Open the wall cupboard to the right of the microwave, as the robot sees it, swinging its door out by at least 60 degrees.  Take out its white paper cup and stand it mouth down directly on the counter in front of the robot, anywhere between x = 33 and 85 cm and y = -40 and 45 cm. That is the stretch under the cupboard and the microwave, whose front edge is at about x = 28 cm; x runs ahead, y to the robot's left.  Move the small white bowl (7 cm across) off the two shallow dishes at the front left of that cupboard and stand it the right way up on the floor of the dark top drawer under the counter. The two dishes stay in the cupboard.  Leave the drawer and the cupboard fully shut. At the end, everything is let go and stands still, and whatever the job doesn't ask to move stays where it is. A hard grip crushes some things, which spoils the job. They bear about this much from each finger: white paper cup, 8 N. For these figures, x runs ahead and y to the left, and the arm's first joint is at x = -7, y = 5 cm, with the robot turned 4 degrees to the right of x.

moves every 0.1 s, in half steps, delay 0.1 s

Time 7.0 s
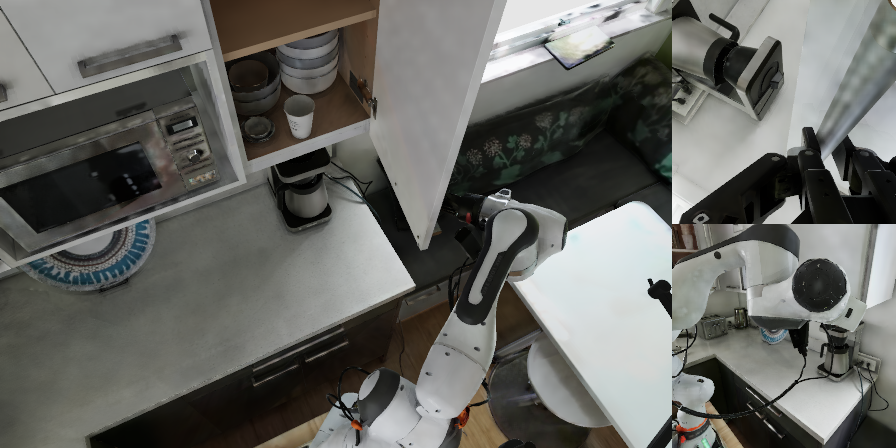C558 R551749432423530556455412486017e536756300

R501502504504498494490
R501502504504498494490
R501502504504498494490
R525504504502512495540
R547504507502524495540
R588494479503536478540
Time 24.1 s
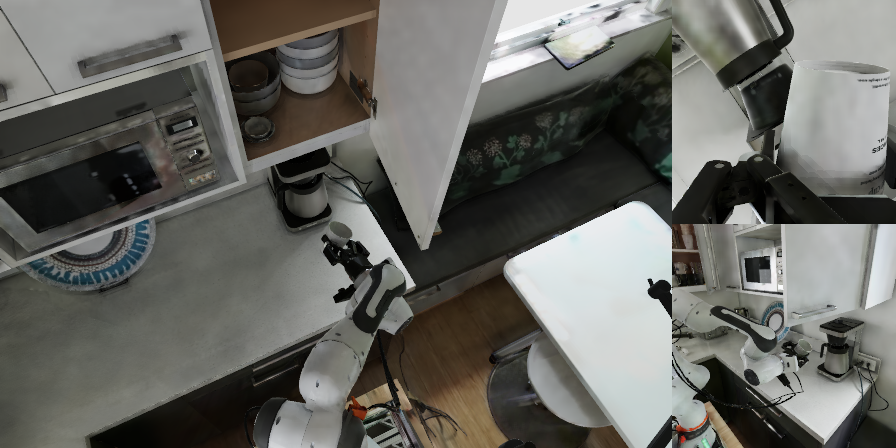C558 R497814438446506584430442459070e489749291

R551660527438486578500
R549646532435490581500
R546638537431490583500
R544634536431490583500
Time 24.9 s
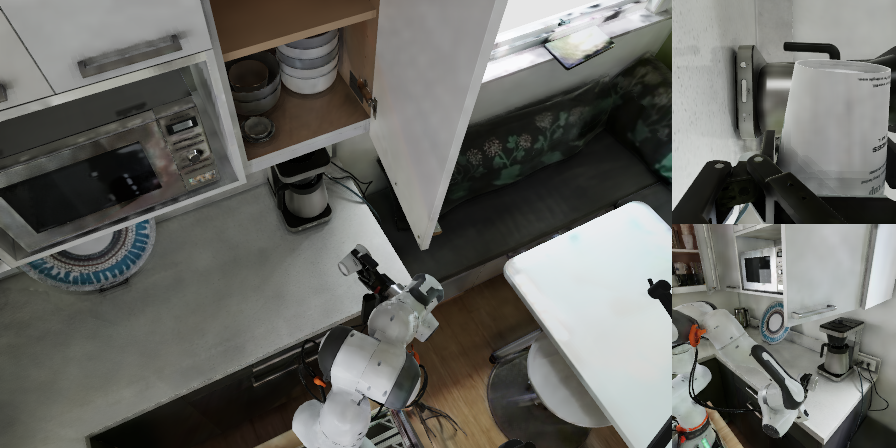C558 R513851441438506578507401513070e517754324

R501572516428496581500
R496562512428498581500
R492556509426498580500
R490554508426498580500
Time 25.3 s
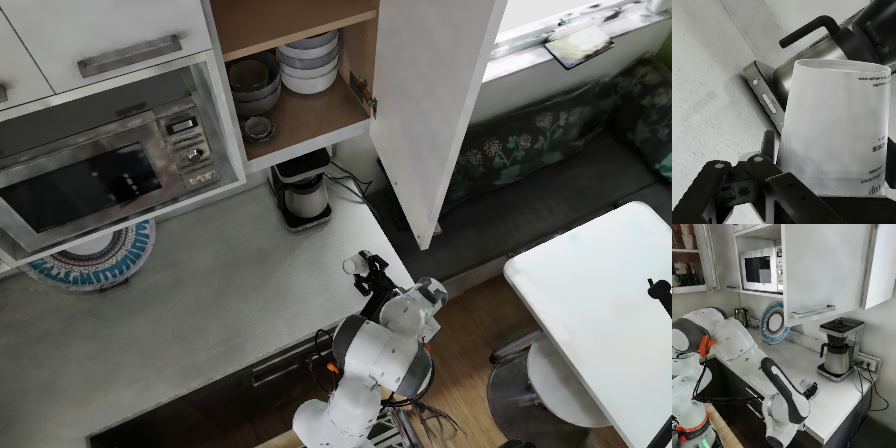C558 R515860442437505577547423544070e524759331

R488554508426498582500
R488554508426498582500
R489556510436500572500
R491554510445500563500
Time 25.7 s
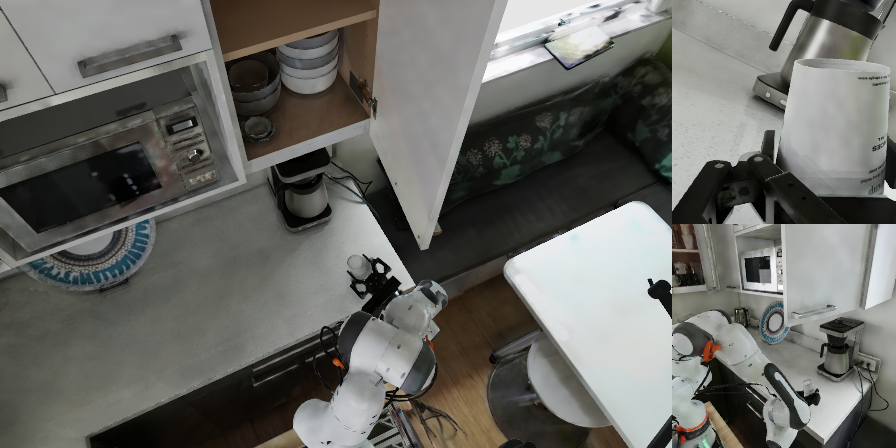C558 R514865442436506576571469563070e527761334

R491548511462498543500
R491542511475498527500
R492532513486498513500
R489526512492496507500
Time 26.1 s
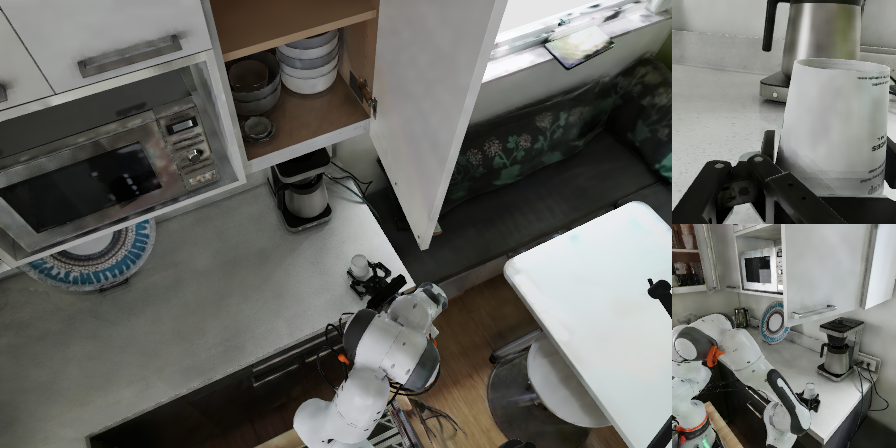C558 R514869442435505576576497565070e529764336

R489522512495496504500
R489520512
R489522510
R491522510
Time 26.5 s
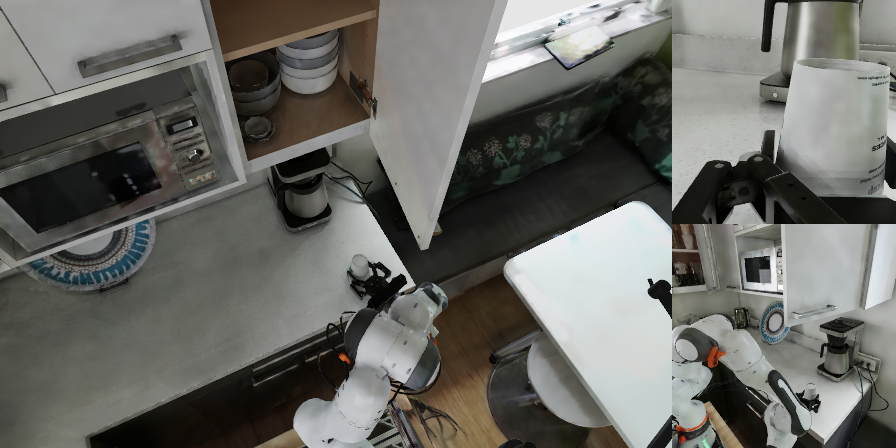C558 R514869442435505576576499565070e530764337

R490522508
R494518506
R495512504
R496506501
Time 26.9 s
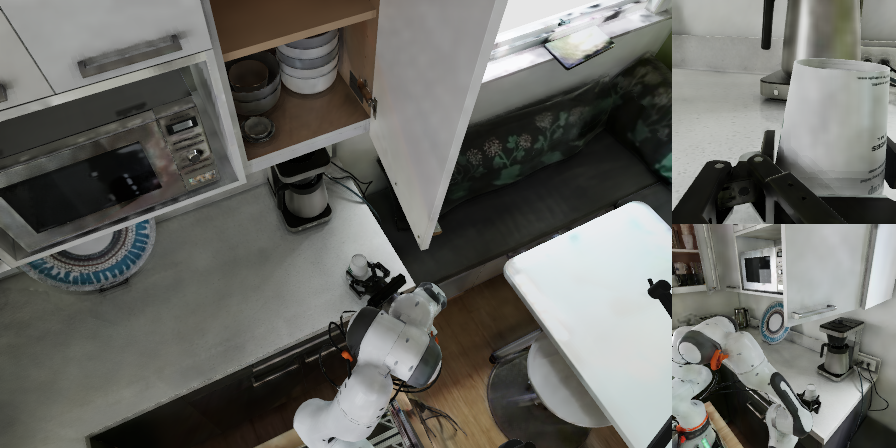C558 R514871443434505575575501566070e531766338

R496502499
R495502498
R497502497
R499502496
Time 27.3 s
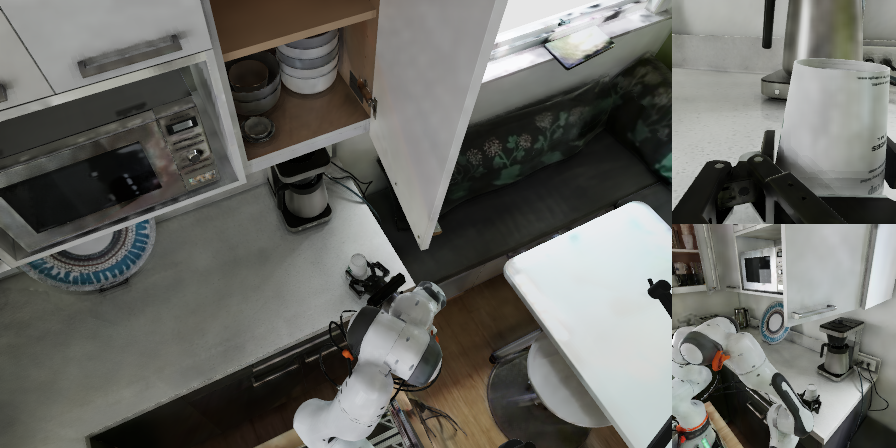C558 R513872444434505575575501566070e532766339

R501500496
R503500497
R503498497
R501496497
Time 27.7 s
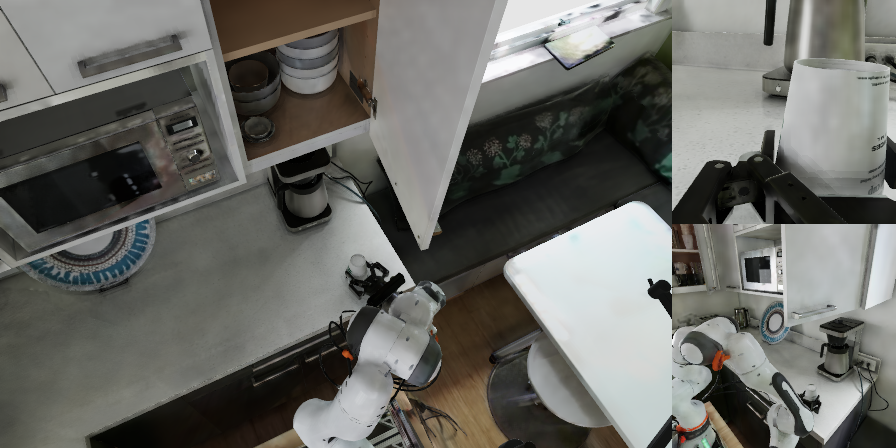C558 R513872444434506574575500567070e531766339

R499496498
R499496498
R499498496
hold
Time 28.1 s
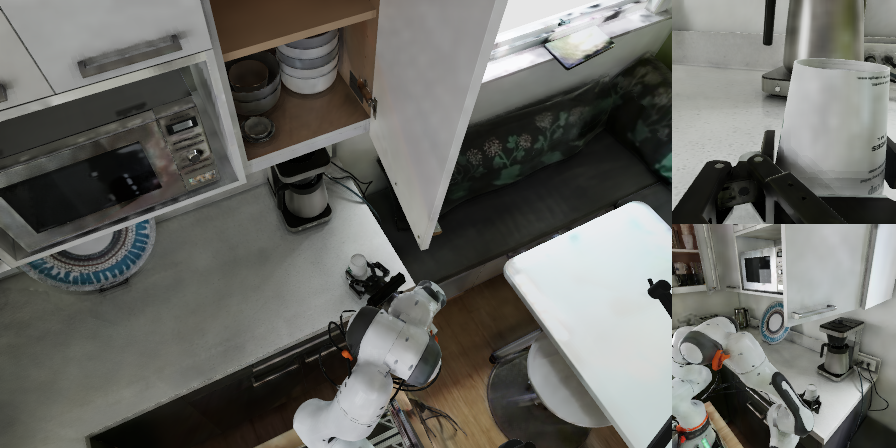C558 R513872444434506574575500567070e531766339

hold
R499500496
R499500496
R499500496500500500517
R499500496500500500517
R499500498500500500515
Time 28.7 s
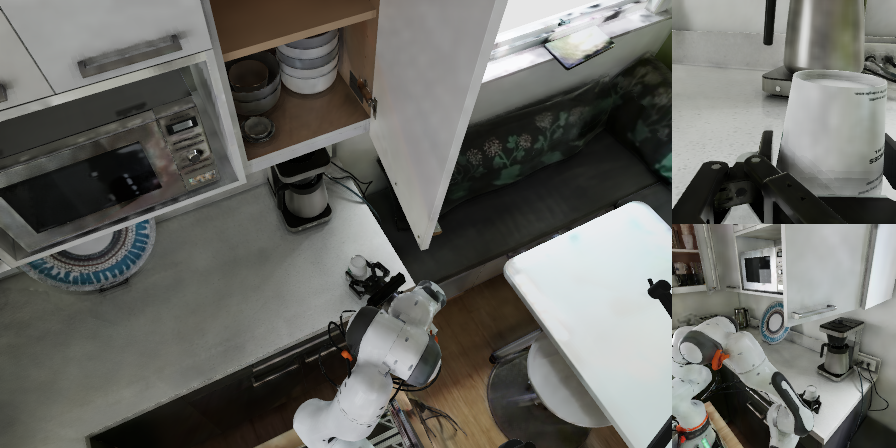C558 R513872443433506574575500567076e531766339

R499500498500500500506
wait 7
R505498496
R508498493
R528492471
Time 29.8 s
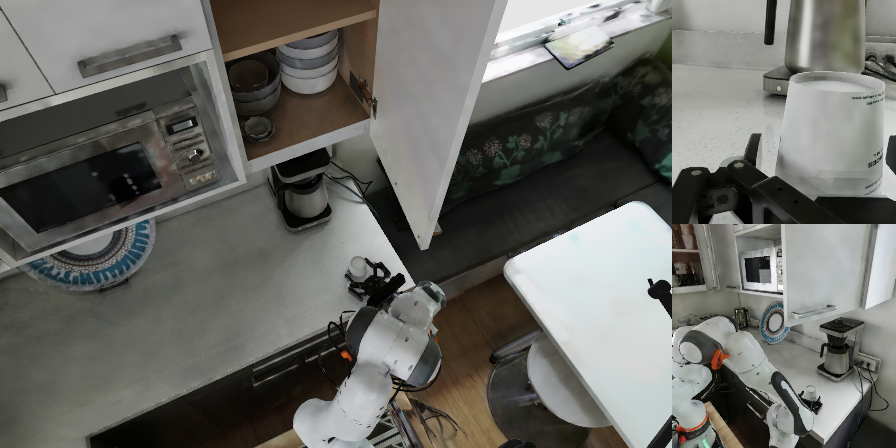C558 R513872443433506574575500567087e531766338

R545488451
R566478427
R579468410
R561470431504502505500
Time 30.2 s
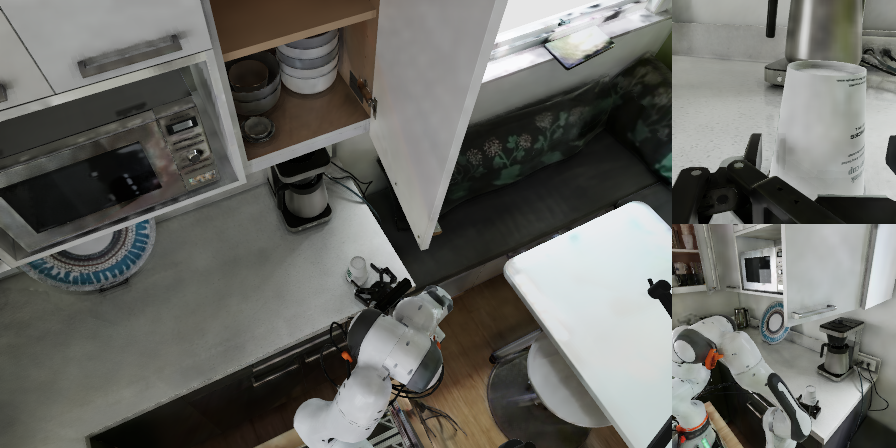C558 R520872436433509574574500567087e532764336

R534474457504502505500
R505480484504500505500
R490486495504498505500
R489488499504498505500
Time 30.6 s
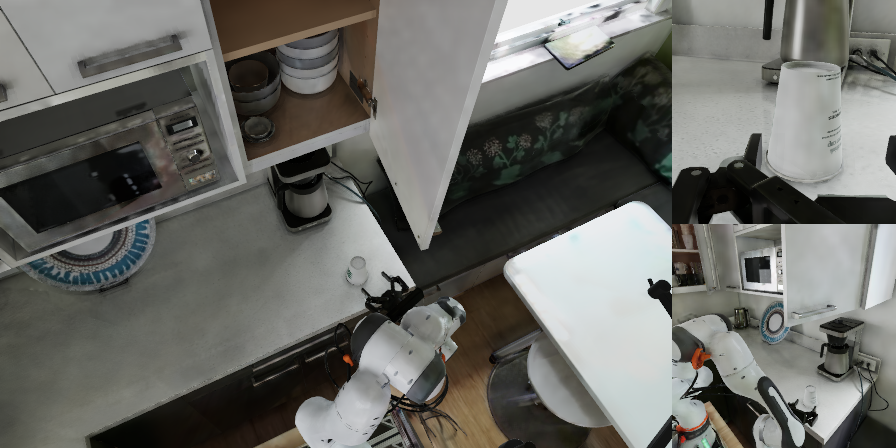C558 R527870429435509575575500566087e533762331

R492488501504498505500
R496490499
R498494501
hold
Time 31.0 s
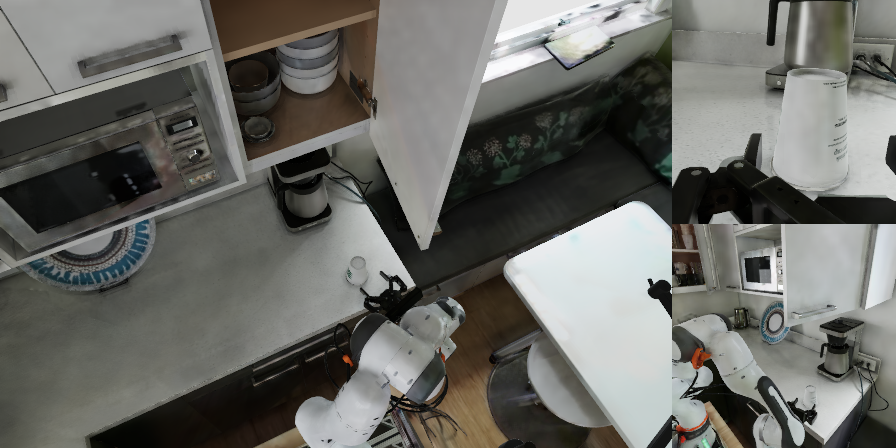C558 R525869429434507574575500567087e532762331

hold
hold
R504500501
hold
hold
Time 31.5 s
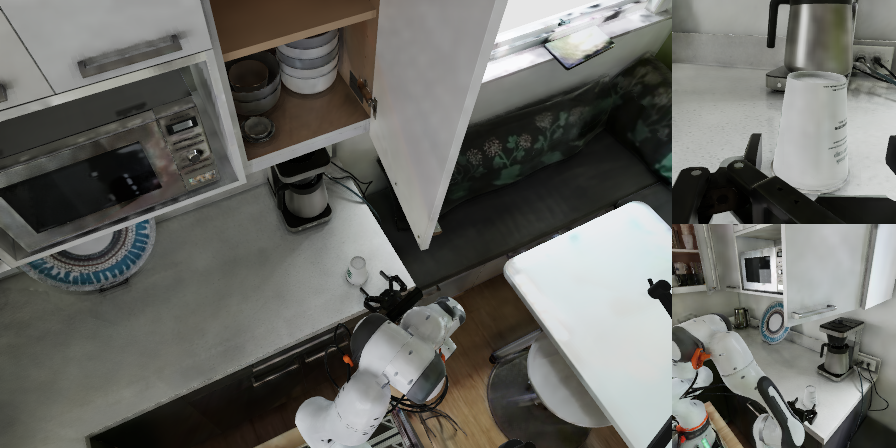C558 R525868429434506575575500567087e533762331

hold
hold
hold
R503504472503494490460
R506506443506488481460
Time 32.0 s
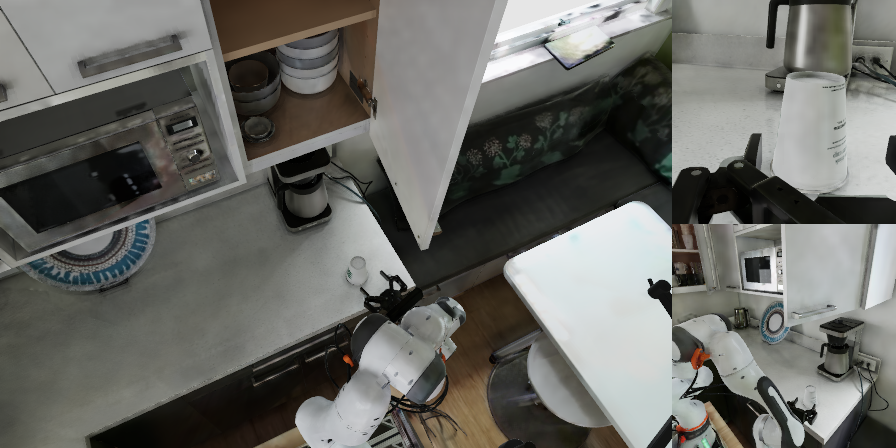C558 R525869429433506574574500567086e533762331

R514508392513478464460
R519506352521470449463
R509514347534466440473
R494524358548466435481
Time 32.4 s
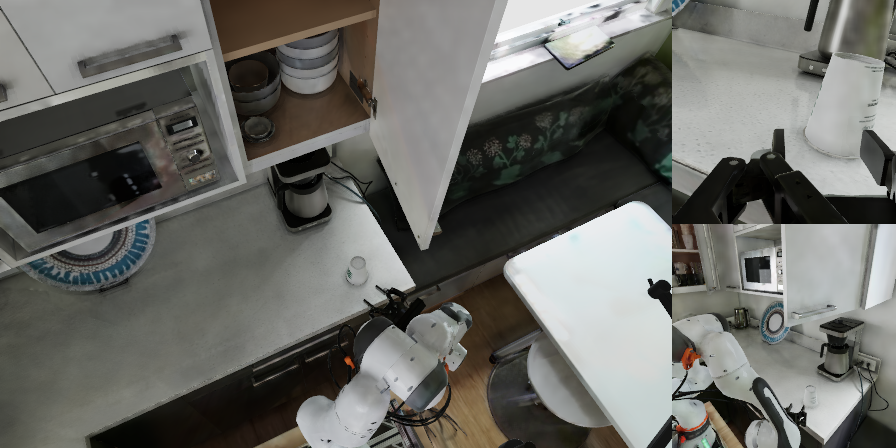C558 R527872414426515565564485576053e533761327

R467542397559466438491
R446560429569466441500
R438574449574466443500
R438588460574466445500
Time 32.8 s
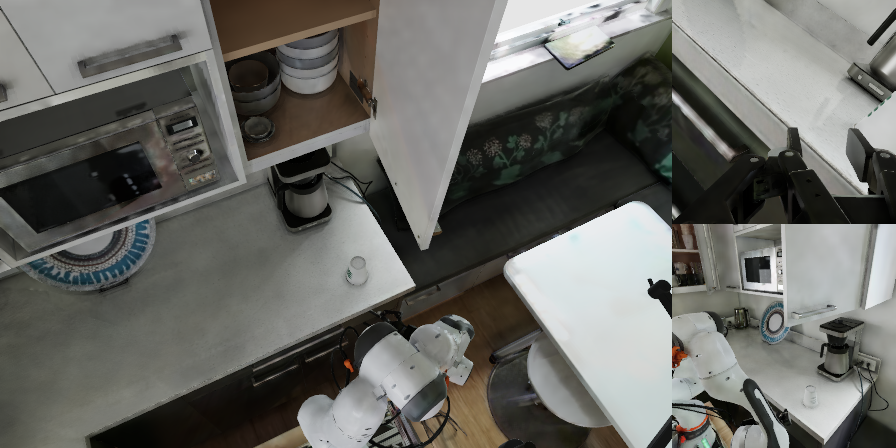C558 R523877397420520557540447575038e533760324

R442598465574464445500
R442602467574464445500
R433602476572466446500
R423602484569466447500
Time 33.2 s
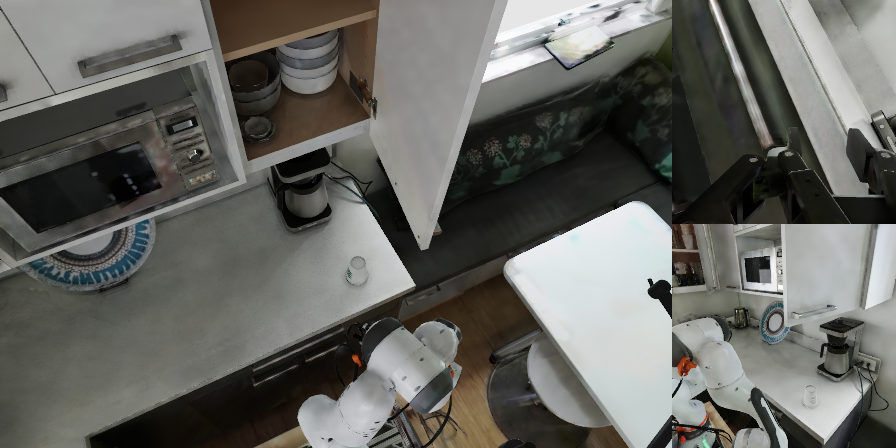C558 R514888391416520551512416553039e538764328

R414584502550474460500
R412568521535484471500
R427550533521492480500
R442540534512498485500
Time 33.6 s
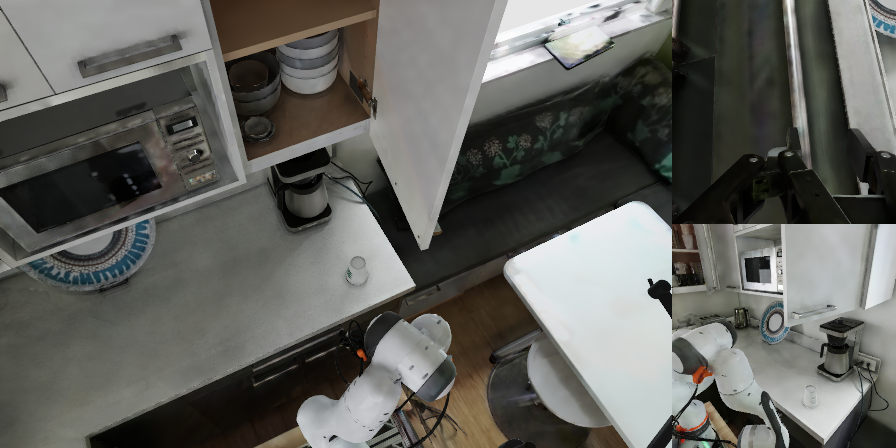C558 R501898390413522545493406532039e540768334

R463532527506500487500
R478526522504502488500
R491524516505504490500
R498522511505504490500
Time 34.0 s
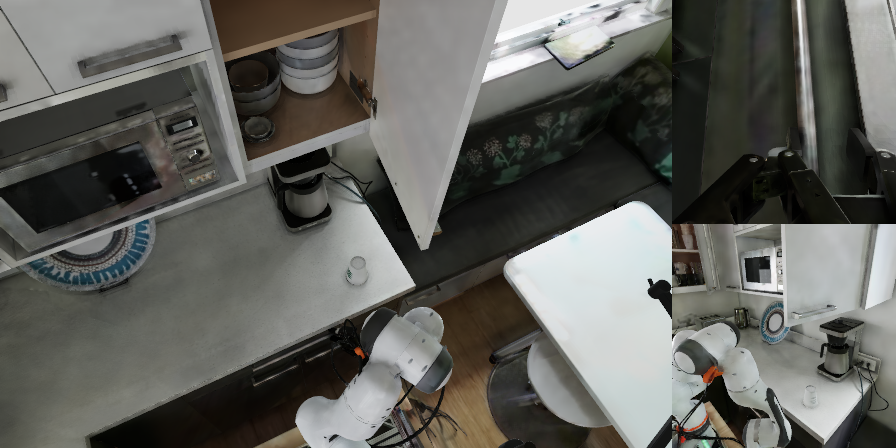C558 R494900393413522544491405529039e539770338

R501522508503504490500
R502522506503502490500
R502520506503502490500
R502520506503502490500
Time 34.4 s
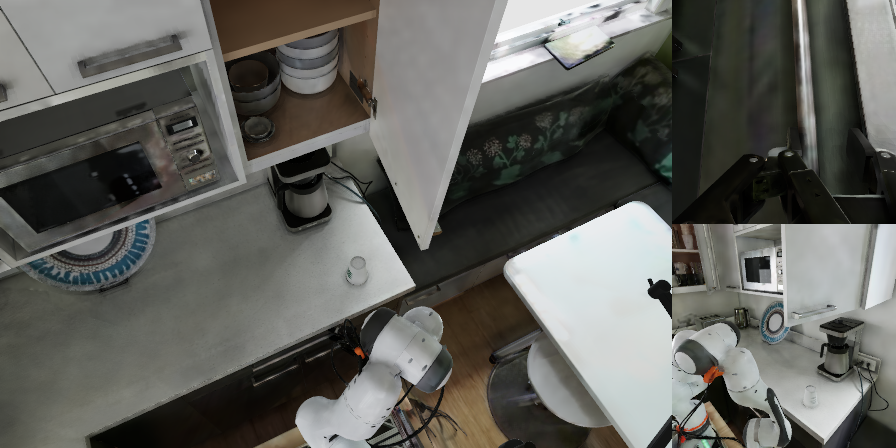C558 R494900394413522544490405529039e539770338

R499516504502502493500
R499512503
R500506500
hold
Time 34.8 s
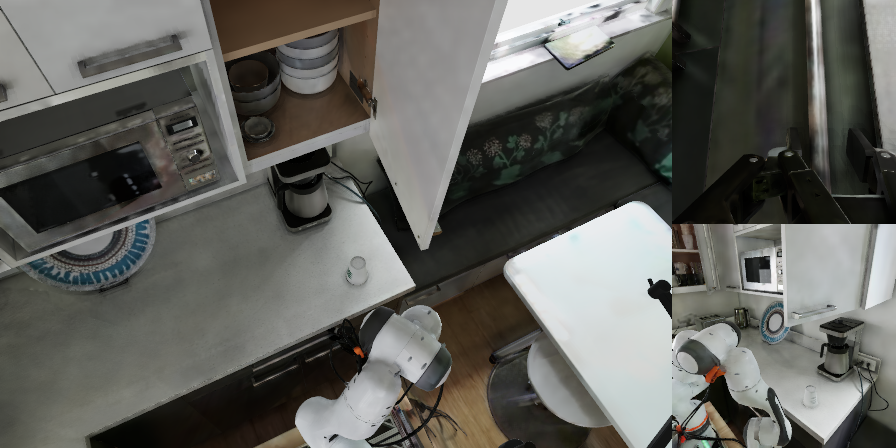C558 R494902395414525545487405528039e538770339

hold
hold
hold
R495502504500500500462
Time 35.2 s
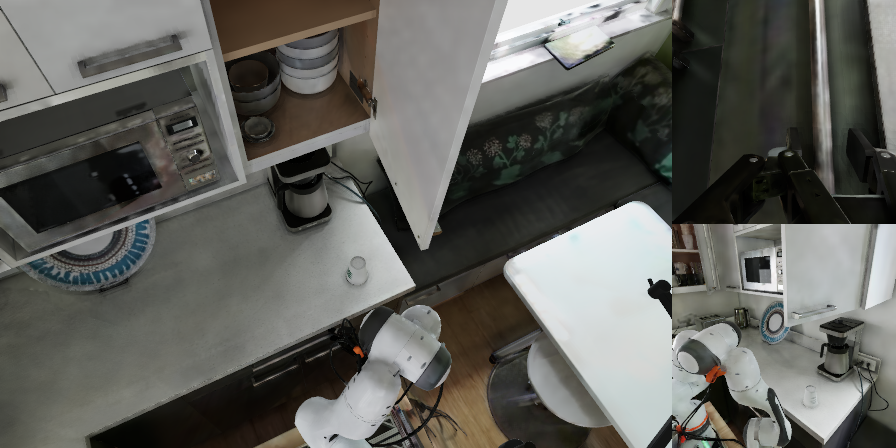C558 R494903394415525546487405528039e538770339

R487506506500500500462
R489506506500500500464
R491506503500500500474
R501504489495498498482
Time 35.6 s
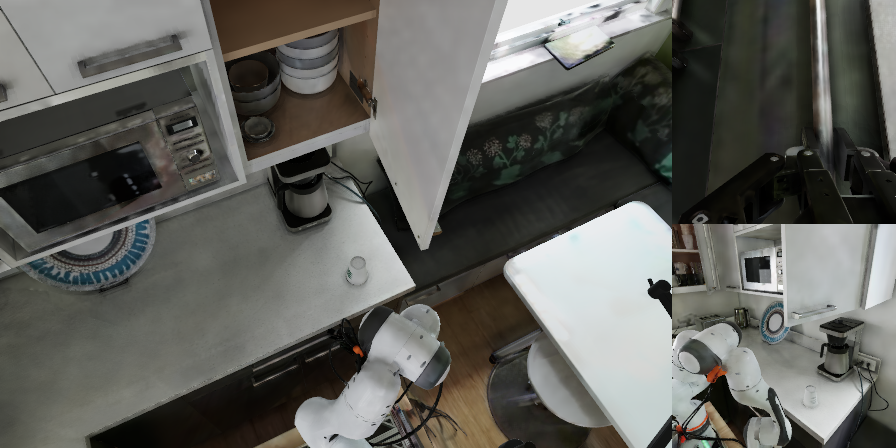C558 R493903395415525546487405528017e538770339

R507504477490496495485
R522506446476492491485
R535508416464490487485
R551508381452486483490
